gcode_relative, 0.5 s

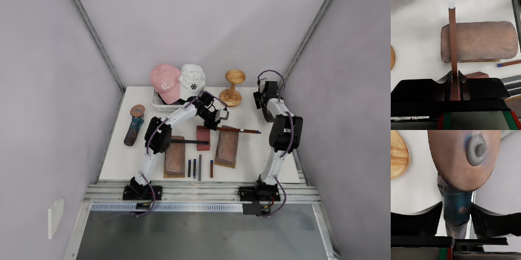R 529 -410 111, 69 -26 -68, 5 -92 40, 70. L 354 -90 98, -15 -71 -68, -98 19 2, 14. Camera -178 15 964, 51 2 -86, 1 -100 -1

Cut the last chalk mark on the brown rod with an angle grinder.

T1 G91 G1 X-38.6 Y2.3 Z20.1 A18.8 B9.3 C0.8 S29.7
T2 G91 G1 X0.0 Y0.0 Z0.0 A0.0 B0.0 C0.0 S0.0
